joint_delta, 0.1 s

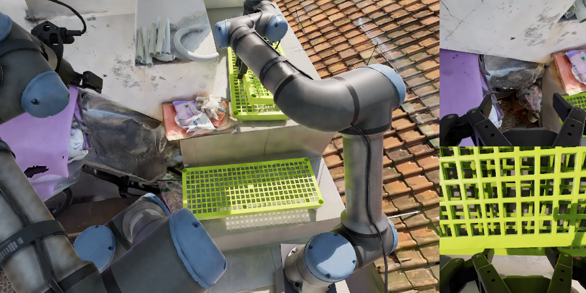R joints -65 -124 -61 -82 99 109, 712 -82 320, -3 15 -99, -100 -10 1, 75. L joints -46 -55 -110 -84 71 39, 379 369 517, 48 0 -88, 0 -100 0, 87. Camera -153 -29 1019, 57 2 -82, 3 -100 0

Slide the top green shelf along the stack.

R488510491500502466500
